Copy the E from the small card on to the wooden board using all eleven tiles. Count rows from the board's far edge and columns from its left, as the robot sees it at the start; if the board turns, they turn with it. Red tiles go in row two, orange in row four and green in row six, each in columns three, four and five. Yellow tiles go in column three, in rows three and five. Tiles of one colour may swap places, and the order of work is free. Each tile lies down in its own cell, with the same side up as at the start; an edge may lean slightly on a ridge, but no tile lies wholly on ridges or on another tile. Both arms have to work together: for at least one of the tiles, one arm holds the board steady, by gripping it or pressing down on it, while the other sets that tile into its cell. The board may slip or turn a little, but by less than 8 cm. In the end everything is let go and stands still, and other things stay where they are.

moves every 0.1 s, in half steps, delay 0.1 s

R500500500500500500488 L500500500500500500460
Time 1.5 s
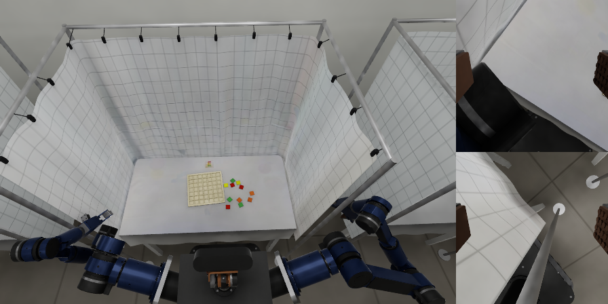C557 R619761344498596529577520440076 L363761332497584554577467555075

R502500499499500498488 L501500502502500499460
R502500499499500498491 L501500502502500499467
L501500502500500500487
hold
hold
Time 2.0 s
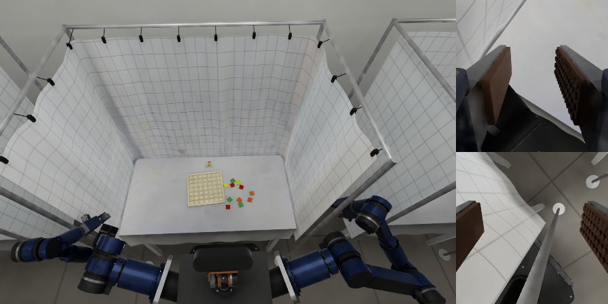C557 R620761344498596528577520439063 L363761332497584554577467554030

hold
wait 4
L501500502500498497500
L502502506502494496500
L505504512501492494500
L511506517502488490500
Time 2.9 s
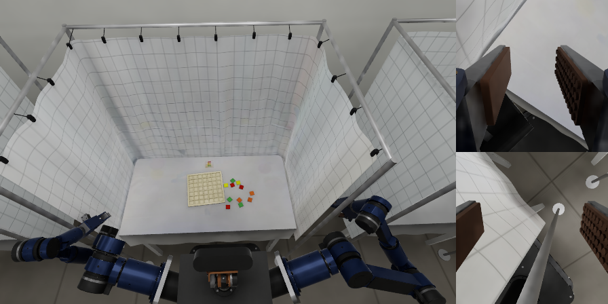C557 R620761345498596528577519439063 L363761334497583555575465556031

L517514514500484487500
L528514518502482480500
L534518513501478476500
L544516516502476470500
L550518513498474466500
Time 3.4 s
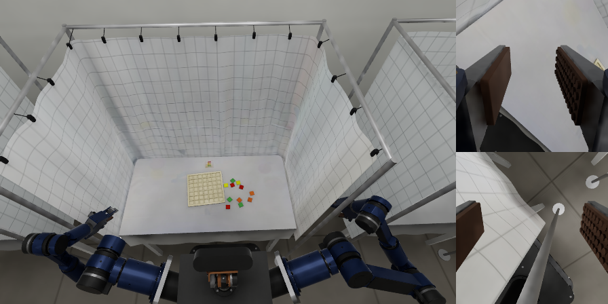C557 R620761345498596528577519439063 L371764339503581558555450567031

L554516512495472460500
L556512511496470457500
L550512508494466458500
L547506510494466458500
L541502513495466460500
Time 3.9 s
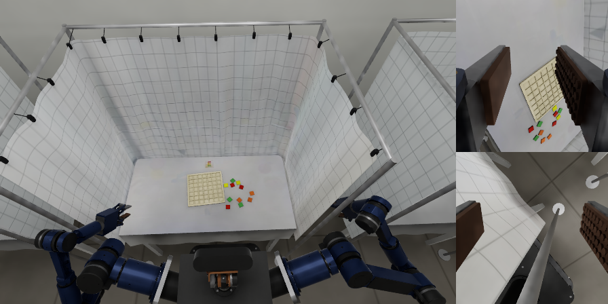C557 R620761345498596528577519439063 L386766344518578560510438578031

L533502509494470464500
L523498509496474470500
L512500505495480478500
L507498505497488487500
hold
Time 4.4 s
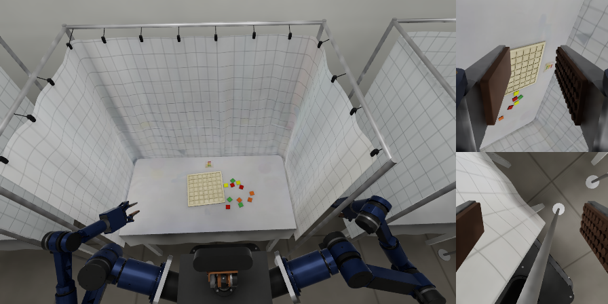C557 R620761345498596528577519439063 L393765347525574562473443578031

hold
hold
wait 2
L503502497498502501500
L513504494496504498500
L527506488493506495500
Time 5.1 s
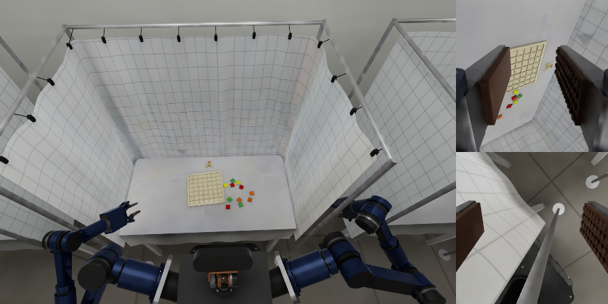C557 R620761344498596528577519439063 L395765346526574562472445579031

L540512480488510492500
L555514473483512488500
L564520461475512485500
L577520452471514480500
L586522437464514475500
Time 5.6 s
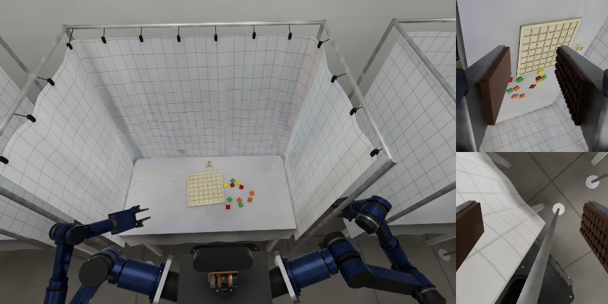C557 R620761344498596528577519439063 L409768339541579546475461589031

L594518428456510471500
L599512422448506468500
L604502415442504464500
L604494415434496461500
L597484423426490460500
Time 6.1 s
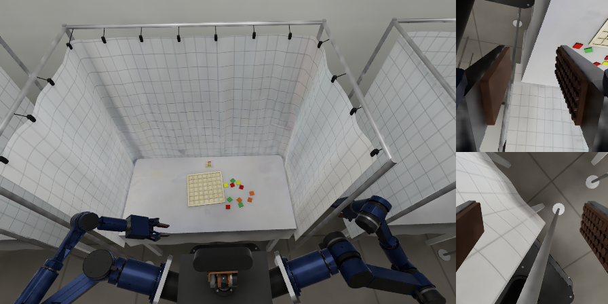C557 R620761344498596528577519439063 L436770320567573507475513596031

L595474433417484459500
L589472445413478463500
L583470466408472467500
L573476484403468471500
L564488496400466473500
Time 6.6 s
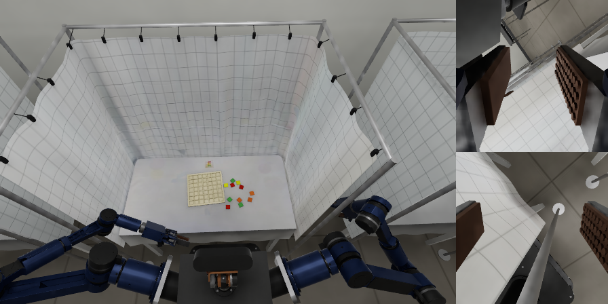C557 R620761344498596528577519439063 L460762308591537480476585547031

L553504508401466480500
L546520512399466484500
L540534511402466487500
L537546504403470489500
L532552497407472491500
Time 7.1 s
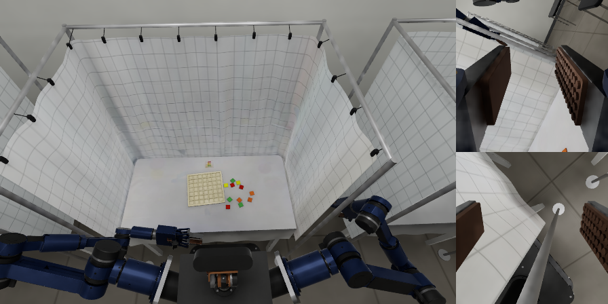C557 R620761344498596528577519439063 L473766311600507494491587452031

L528556487414476493500
L526552478422480494500
L524546473431484495500
L520538474439486495500
L518528475453490497500
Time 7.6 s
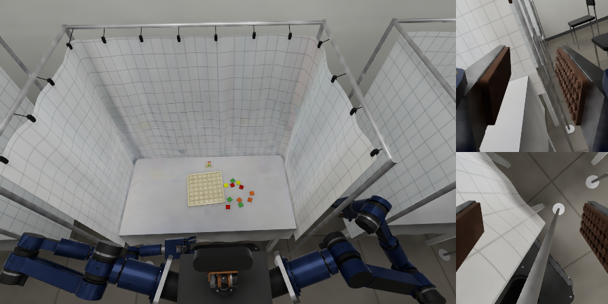C557 R620761344498596528577519439063 L480780308599504511509531405031

L515520480469494497500
L507510489483496498500
L502502496494498499500
hold
hold
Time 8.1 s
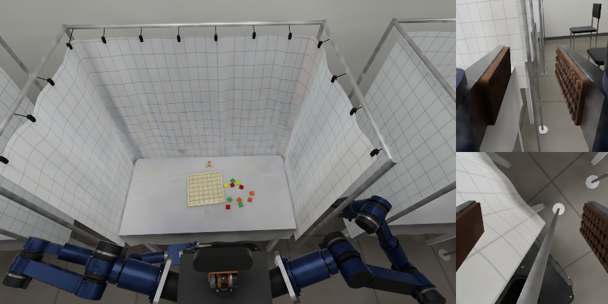C557 R620761344498596528577519439063 L482785305599506515514510401031

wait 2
L503502503496500498500
L510506510489496493500
L520510518481492487500
L529514526474488480500
L538518531467486475500
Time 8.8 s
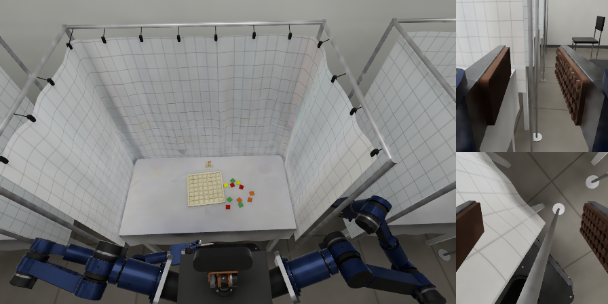C557 R620761344498596528577519439063 L485786308598501519519498402031

L551522531462486472500
L557524531460484473500
L561522530460484473500
L567516528462486472500
L564512525466488474500
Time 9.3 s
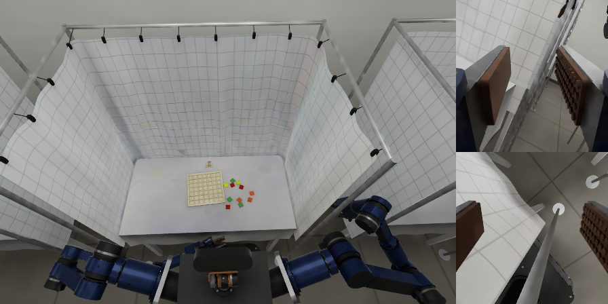C557 R620761344498596528577519439063 L499793317592486536527457414031

L557506516471490477500
L544504510478492482500
L526502507487496490500
L511500501
hold
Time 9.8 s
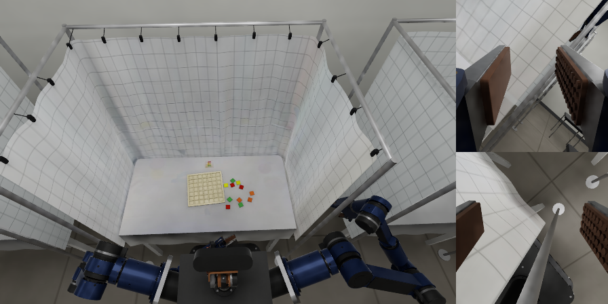C557 R620761344498596528577519439063 L510794320587481546524436427031

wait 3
L504500499501502502500
L516502497504508502500
L533504493505514503500
L546506490506520508500
L560506487508526509500
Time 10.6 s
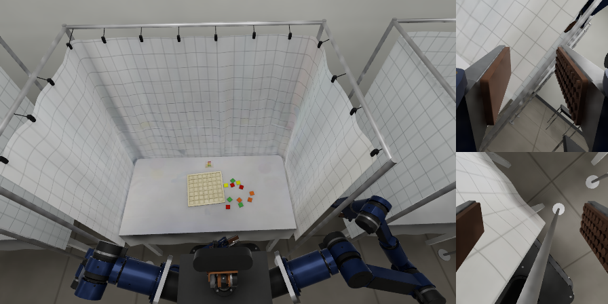C557 R620761344498596528577519439063 L515796319591482538520439423031

L567510487512530511500
L570514484513532515500
L571518483516536520500
L567522487517536524500
L562524493520536528500
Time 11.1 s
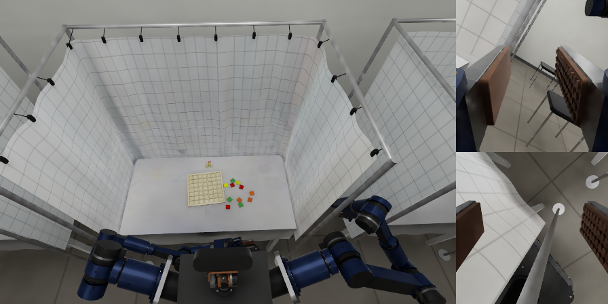C557 R620761344498596528577519439063 L533801314600496507504449414031

L554524497523534531500
L543528506524530535500
L534526516523528538500
L523522528526524538500
L515514540529520538500
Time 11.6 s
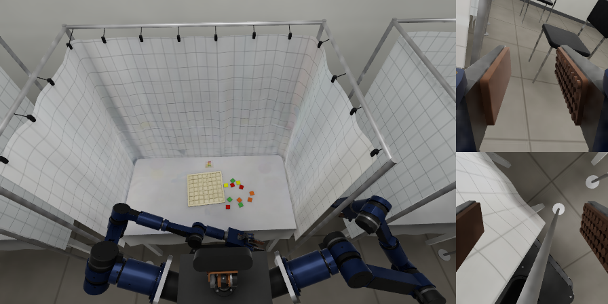C557 R620761344498596528577519439063 L544810315593531479491466407031

L505510547527514540500
L499500555529510538500
L494488559529508536500
L487482557528504534500
L484476557527500530500
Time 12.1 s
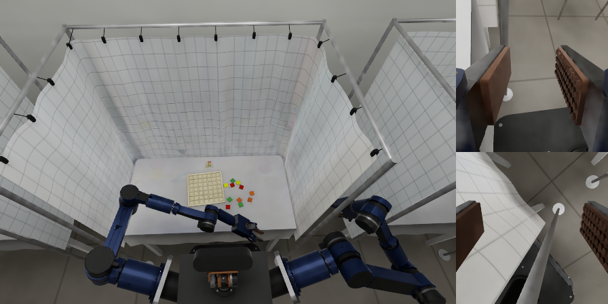C557 R620761344498596528577519439063 L543813328572568483490486401031

L485472554524500527500
L487470544521498522500
L488472536518498516500
L490478526512498511500
L494486515508498506500
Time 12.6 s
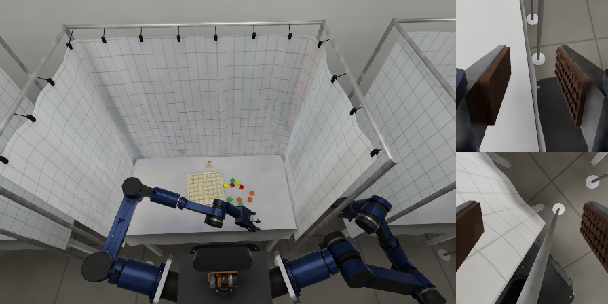C557 R620761344498596528577519439063 L539807340555583498492503400031

L499494506
hold
hold
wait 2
L497502515
L489508556501494504500
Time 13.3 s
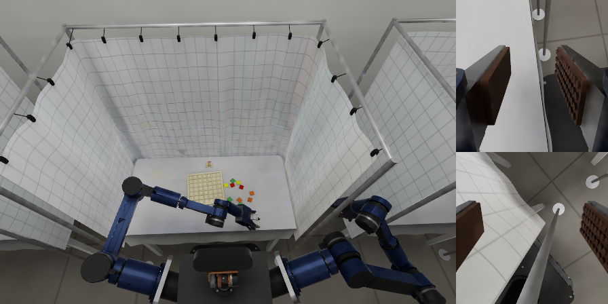C557 R620761344498596528577519439063 L539805342554584501493506400031

L474518607503488510500
L457524644504486515500
L438526664501482517500
L417528667498482517500
L404530654496484517500
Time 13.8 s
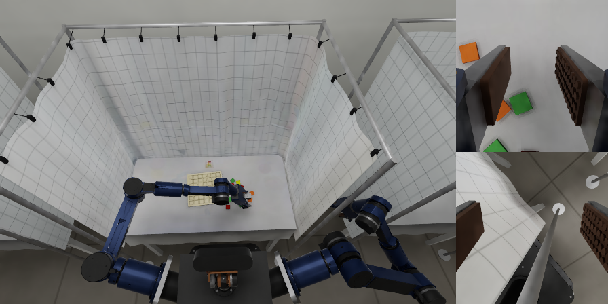C557 R620761344498596528577519439063 L527811376542590508503508400031

L399526635491484515500
L402520614490486510500
L412516588489490506500
L432512559493492504500
L461508532496494501500
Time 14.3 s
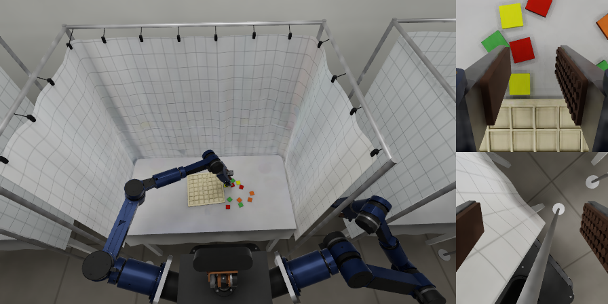C557 R620761344498596528577519439063 L501817407531595506514501401031

L486502511
hold
hold
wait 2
L499522498
L493562495500504500500
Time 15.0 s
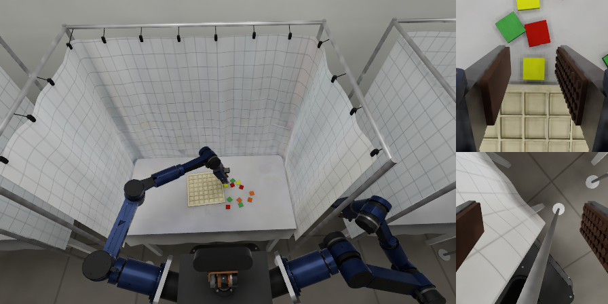C557 R620761344498596528577519439063 L498819410531595504515500401031

L494570492
L496534495
L497508497
L500500500
hold
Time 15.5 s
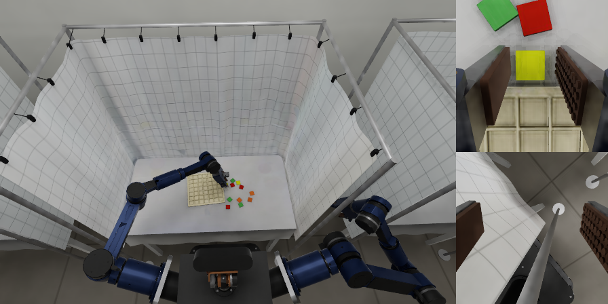C557 R620761344498596528577519439063 L497828409531595504514499401031

hold
L501508502
L503522503
L504524502
L503512500
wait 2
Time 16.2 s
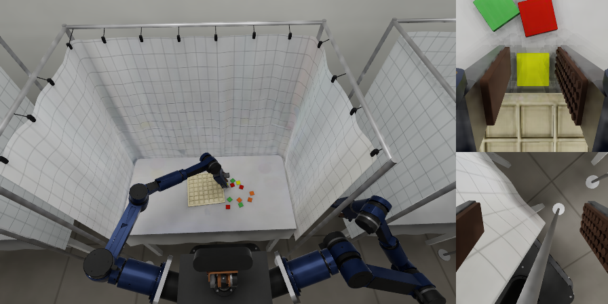C557 R620761344498596528577519439063 L497832409531595504514499401031

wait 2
L500504500
L500506500
L500506500
L500506500
L499506498
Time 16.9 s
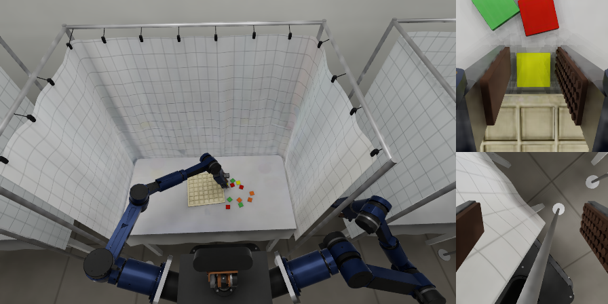C557 R620761344498596528577519439063 L497833409531595504514499401031

hold
L500502500500500500483
L500500500500500500483
L500500500501500502489
L500500500500500500493
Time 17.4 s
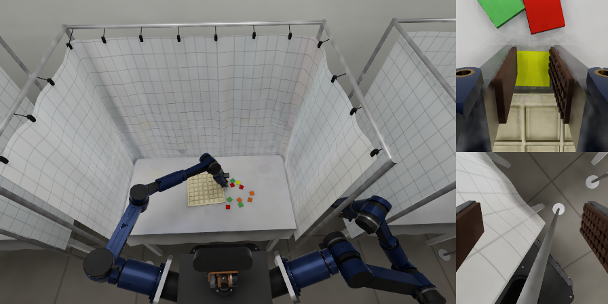C557 R620761344498596528577519439063 L497833410531595505514500401022

L500500500500500500493
L500500500500500500493
L500496500
L500490500
L500482500
L500474500
L501472502
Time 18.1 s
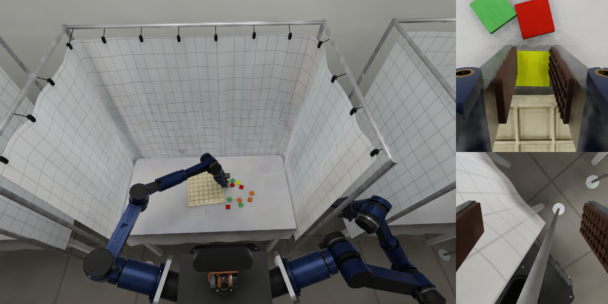C557 R620761344498596528577519439063 L498831409531595504513500401022

L500472503
L498482501
L500494500
hold
hold
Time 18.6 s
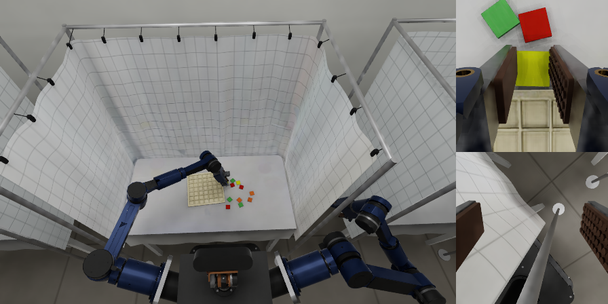C557 R620761344498596528577519439063 L498826409531595504513500401022

hold
L490500503
L458500509
L422502512
L395502514
L377502508
L375500499
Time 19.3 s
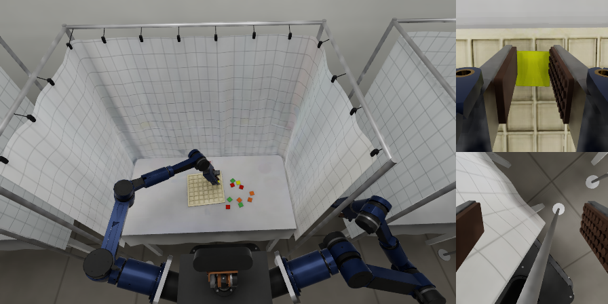C557 R620761344498596528577519439063 L480827411531595504513500401022

L384500491
L406498492
L441500494
L476500499
L494500499
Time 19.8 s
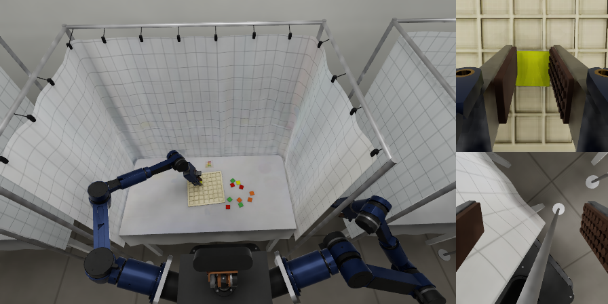C557 R620761344498596528577519439063 L457826409531595504514500401022

hold
hold
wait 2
L501508504
L504520507
L504524505
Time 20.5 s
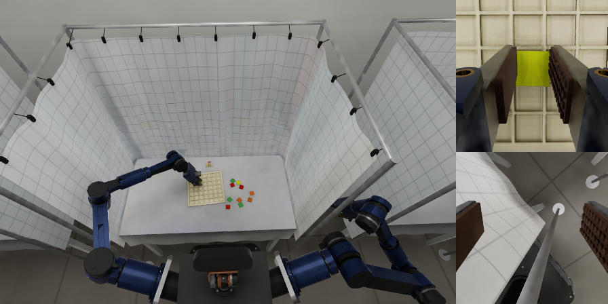C557 R620761344498596528577519439063 L457828409531595504513500401022

L501512502
hold
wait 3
L500504500
L501508502
L501508502
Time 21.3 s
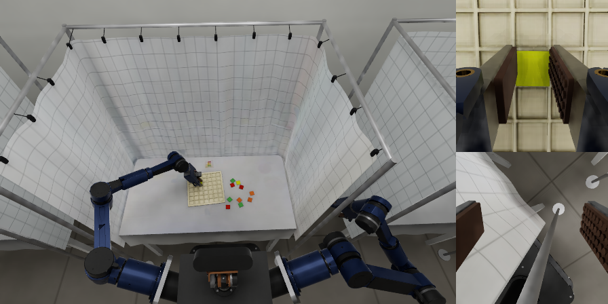C557 R620761344498596528577519439063 L457830410531595504513500401022

L500506500
hold
L500502500
L501502502500500500514
L500500500500500500512
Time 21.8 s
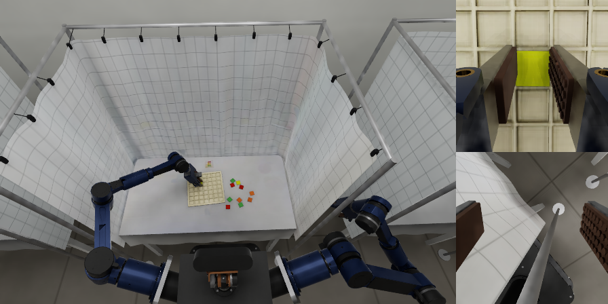C557 R620761344498596528577519439063 L457831410531595504513500401023

L500500500500500500508
hold
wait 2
L500494500
L500490500
L500484500
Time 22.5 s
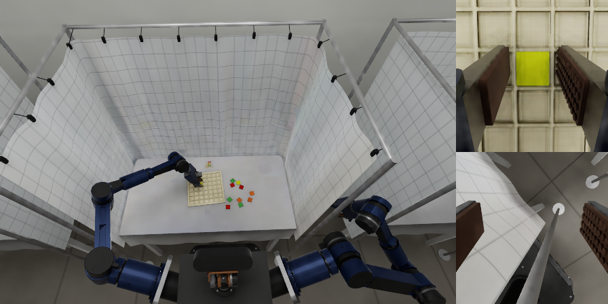C557 R620761344498596528577519439063 L458831410531595504513500401032

L500480500
L498476501
L498472501
L501484502
hold
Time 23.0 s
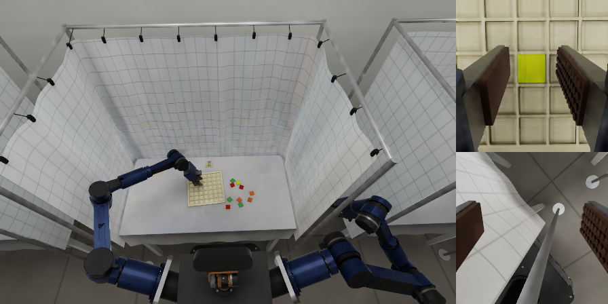C557 R620761344498596528577519439063 L458826410531595504513500401032

hold
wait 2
L508502501498496501500
L517502502500492503500
L527504501500488503500
L536504499497486503500
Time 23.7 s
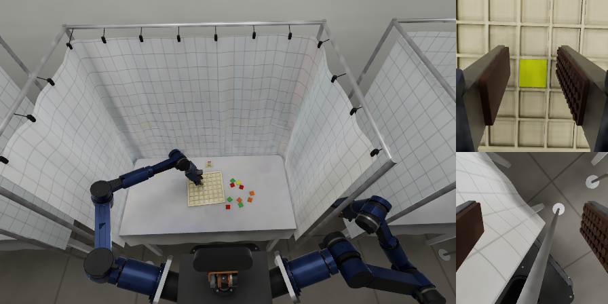C557 R620761344498596528577519439063 L460826410529595505518499402032

L543506499498484504500
L550506498498482504500
L557506497497480505500
L561506496498476507500
L570506491499474506500
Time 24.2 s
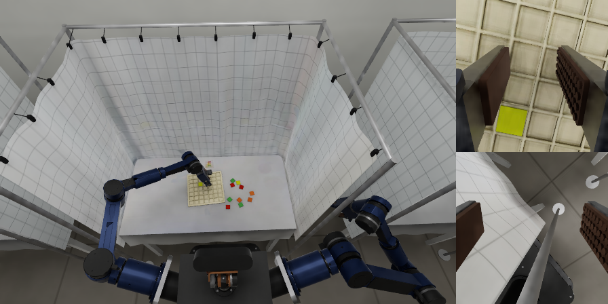C557 R620761344498596528577519439063 L473827410524597507537498407032

L572504487501474504500
L575504485503472503500
L577502483503472503500
L578500478501472502500
L578500475503470500500
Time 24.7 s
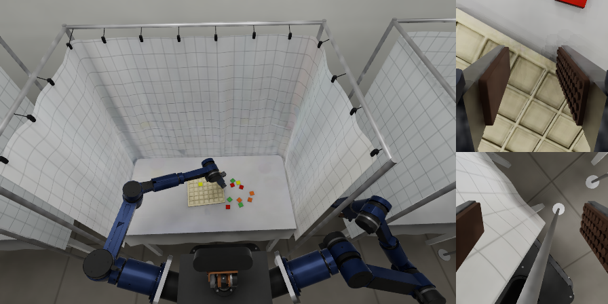C557 R620761344498596528577519439063 L492828407517597514562500422032

L578500472506470501500
L577500468507470499500
L573498466506472498500
L570496466506474498500
L566496464507474496500
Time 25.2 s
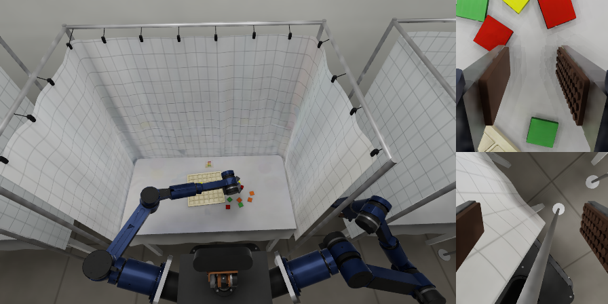C557 R620761344498596528577519439063 L512828400512596523583503444032

L564496461507476496500
L556496462506478495500
L550496467508480494500
L543496470506482495500
L536498471505486496500
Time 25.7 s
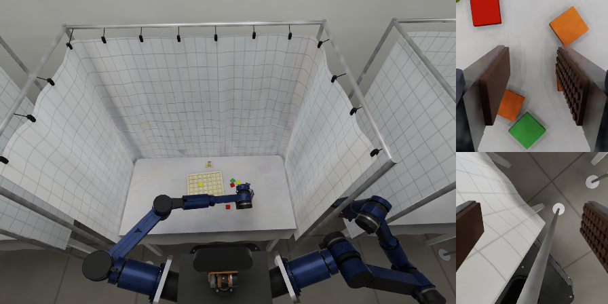C557 R620761344498596528577519439063 L526827391510594532594502465032

L529498476505490496500
L520498484502492496500
L511498491
L505498496
hold
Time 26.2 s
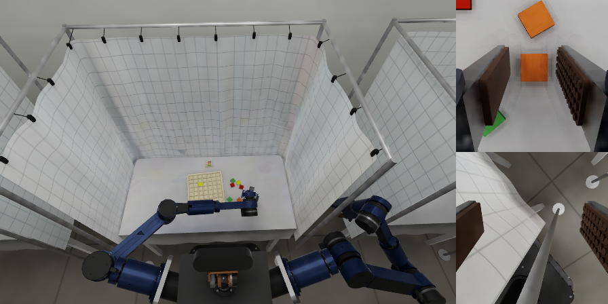C557 R620761344498596528577519439063 L532826387510593536596500473032

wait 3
L500504500
L500512503
L500514503
L500508500
hold
hold
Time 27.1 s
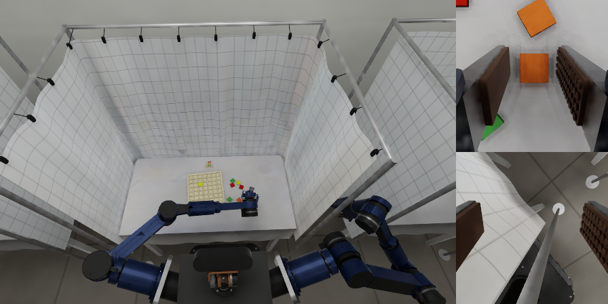C557 R620761344498596528577519439063 L532828387510593535596500473032

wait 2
L501508502
L501520502
L500524500
L500512497
hold
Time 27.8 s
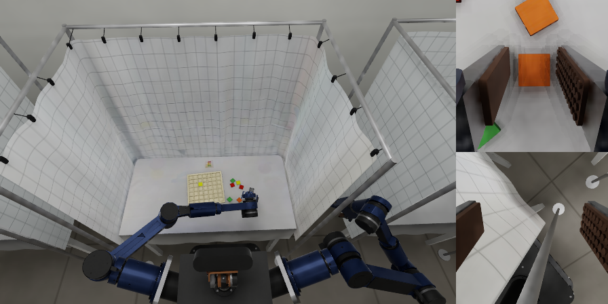C557 R620761344498596528577519439063 L532831387510593536596500473032

hold
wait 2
L501504502
L501508502
L500508500
L500506500
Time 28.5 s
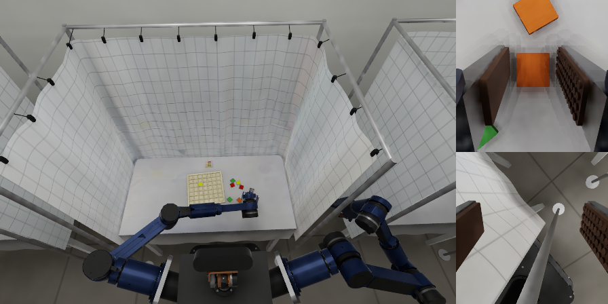C557 R620761344498596528577519439063 L532832387510593536596500473032

L500504500
L502504499
L502502499502500499482
L500500500502500499482
L500500503500500500489
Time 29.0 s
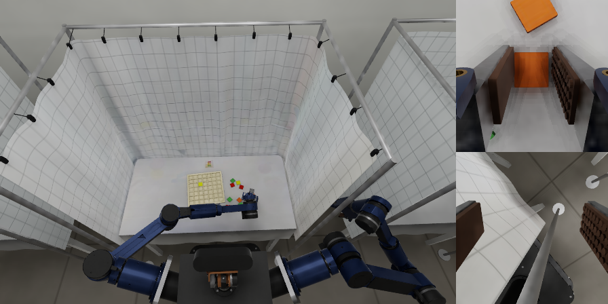C557 R620761344498596528577519439063 L533833387510593536596500473024

L500498503500500500493
L500500500500500500493
L500500500500500500493
L499500506
hold
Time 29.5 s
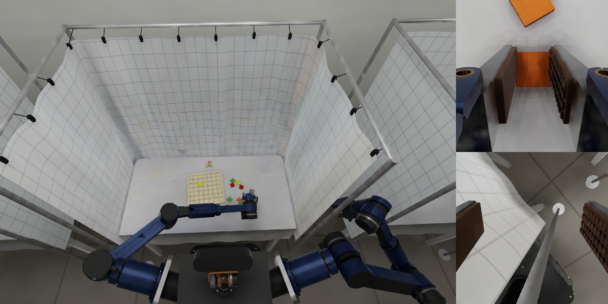C557 R620761344498596528577519439063 L533833386511593536596499473022

hold
L500494500
L500490500
L498482501
L500474500
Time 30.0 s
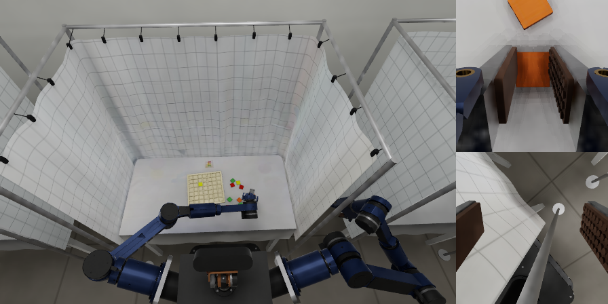C557 R620761344498596528577519439063 L533832386511593536596499473022

L500472503
L500472503
L500480503
L501492502
hold
